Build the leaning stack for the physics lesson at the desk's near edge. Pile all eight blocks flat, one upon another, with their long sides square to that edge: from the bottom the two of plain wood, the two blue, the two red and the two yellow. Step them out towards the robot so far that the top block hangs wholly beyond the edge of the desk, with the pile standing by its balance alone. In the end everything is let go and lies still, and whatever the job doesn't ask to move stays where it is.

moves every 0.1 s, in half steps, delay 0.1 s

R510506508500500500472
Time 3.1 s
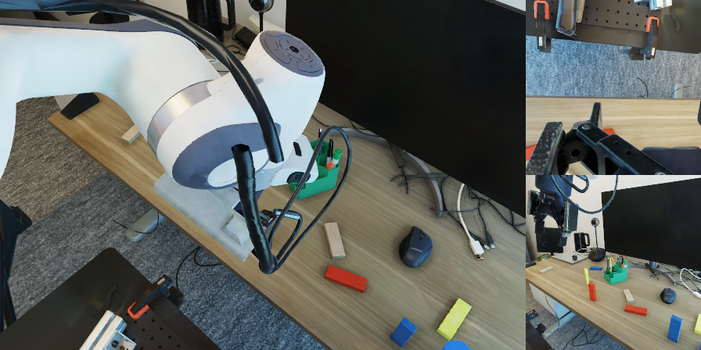C551 R481645339470595503421474555089e419540261

R521510513500498500472
R547532530499492496475
R571552547500484494486
R597580564499476489500
R614602576498468487500
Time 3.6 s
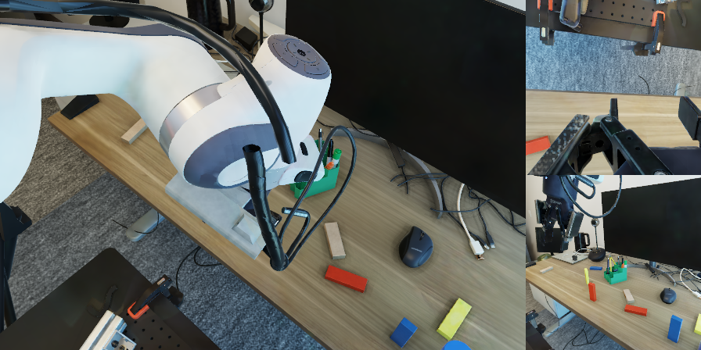C551 R486650343472596502417475551061e424541268

R625616581499462485500
R630622585497458482500
R630624585498454480500
R630622585501452479500
R628620584502452480500
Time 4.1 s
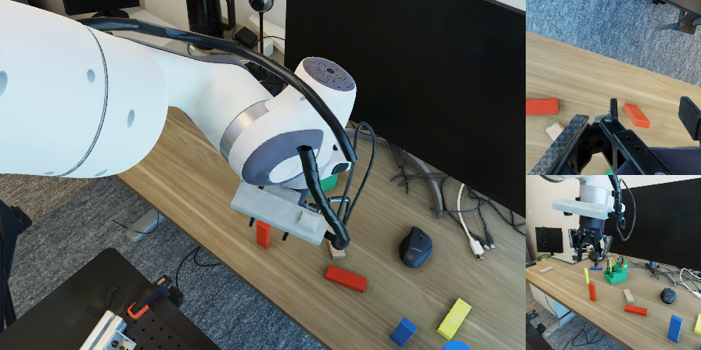C551 R508674357483599497405485526061e441550289

R628620584502452480500
R629620583504454480500
R629622583504456480500
R625622579506460483500
R622620578507464485500
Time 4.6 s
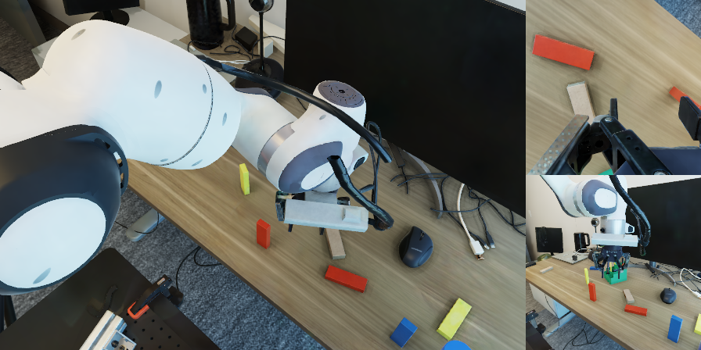C551 R525694369494600497400494503061e453564304

R610608570506470489500
R599598562505476491500
R580576550504484493500
R565560540504490495500
R547540530503494497500
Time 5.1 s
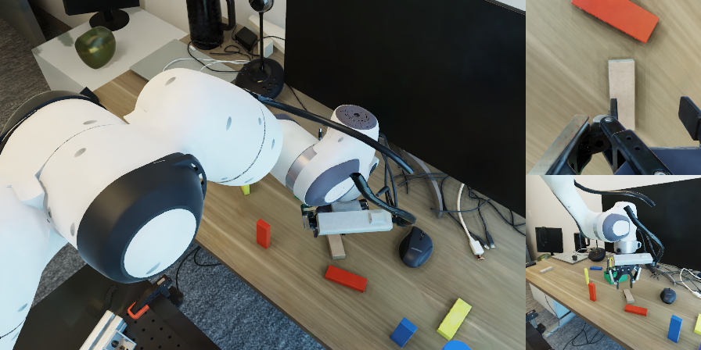C551 R538711377498600498401498490061e463580313

R535528522
R525514514
R520506511
R518500508
R516498508
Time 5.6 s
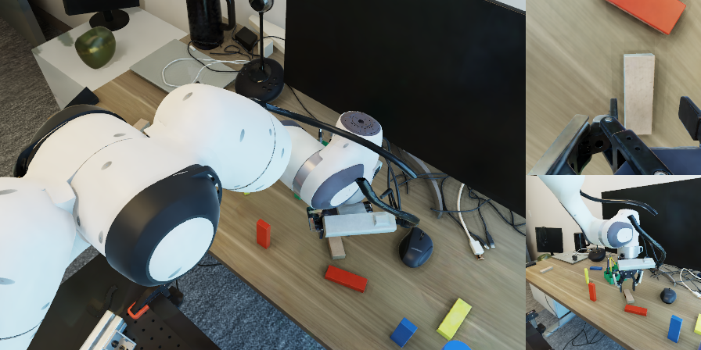C551 R540715379499600499401499489061e465585314

R515498505
R513500504
R512502502
R510502501
R504502501
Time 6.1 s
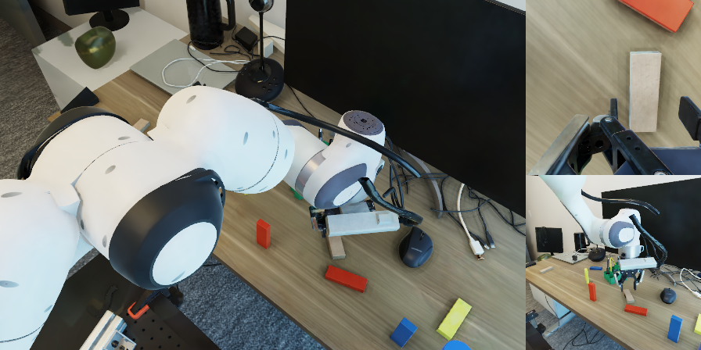C551 R542714379499600500401499488061e466586314

hold
hold
hold
hold
hold
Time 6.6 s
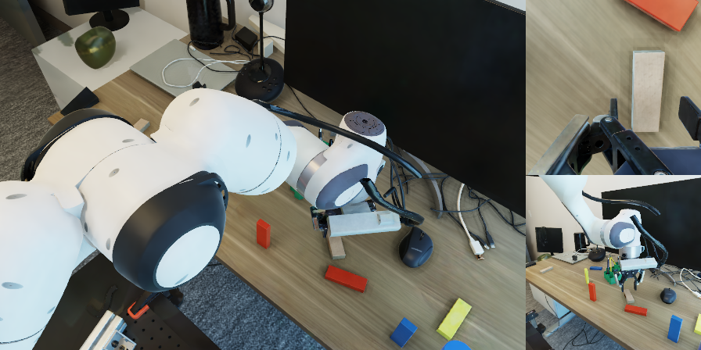C551 R542715380499600500401499488061e467587314

hold
R499508497
R495518496
R496530494
R495540496
R499538497
R500534500
R501526503
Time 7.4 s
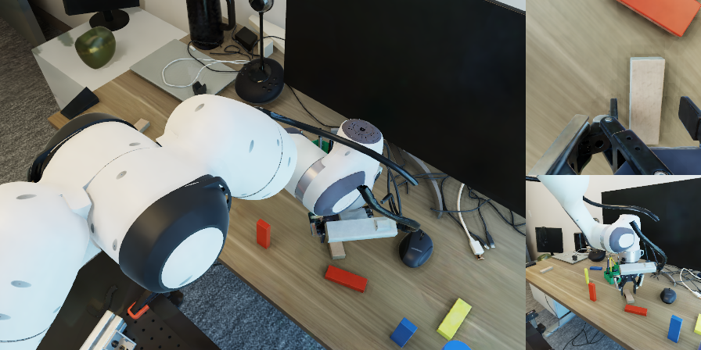C551 R541721378499600499401499488061e467589315

R503518505
R504510506
R504506506
R504502506
R503502505
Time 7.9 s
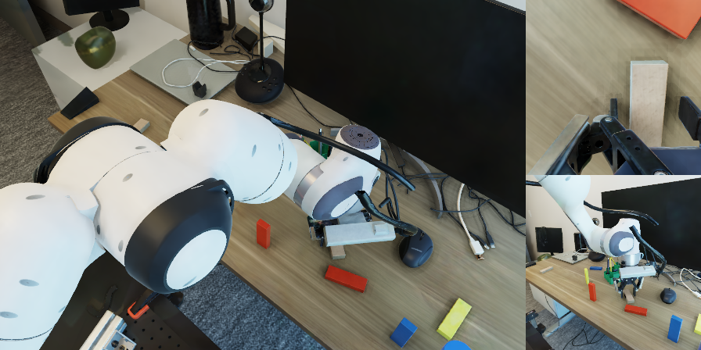C551 R541722379499600499401499488061e468590315

R503502505
R501502503
R501502503501502498460
R499502502501502498460
R500500500500502500460
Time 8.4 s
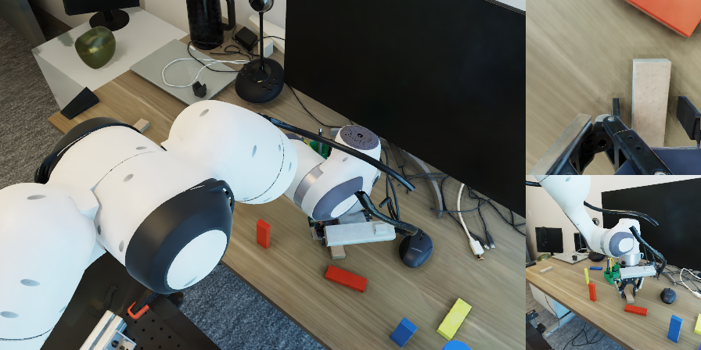C551 R541723379500600500401500488047e468591315

R498500499500502500466
R498500499500502500476
R498500499500502500482
R498500499500502500483
R498500499500502500483
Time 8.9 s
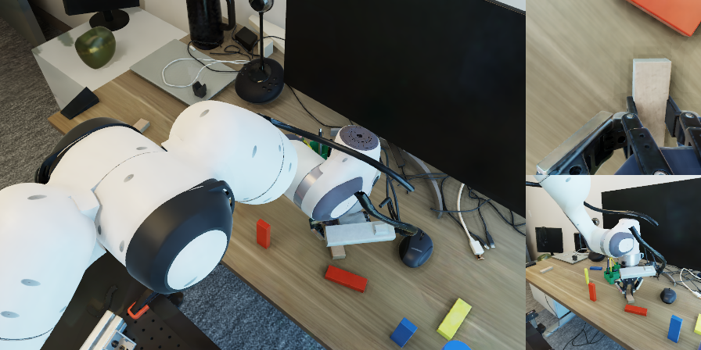C551 R541723379500600500401500488030e468591315

hold
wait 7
R498484499
R498470499
R491440489500512500490
R484410480500522500490
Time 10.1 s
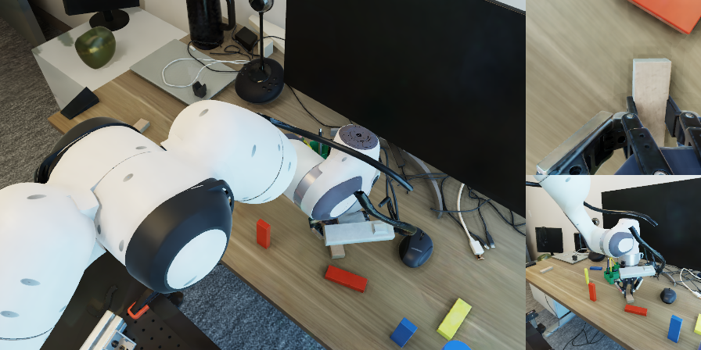C551 R542721380501600500400501491030e466587315

R461398453499538502490
R435398428499548504490
R415422407498554506490
R404444397499558504490
R400468393499560502490
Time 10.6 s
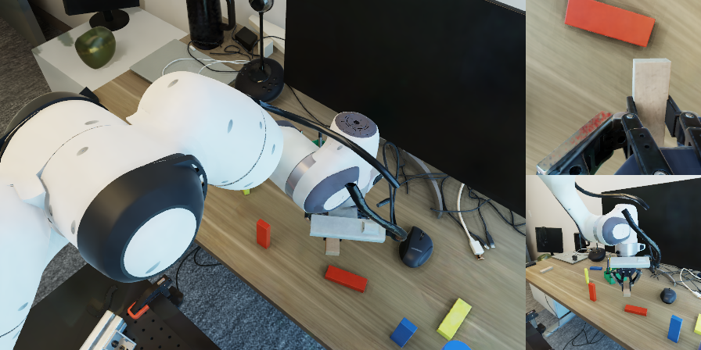C551 R534709370501600500402501522030e460575311

R400484395499560502490
R399500397499558502490
R402510400501558503490
R412522410502552501490
R420530417502546501490
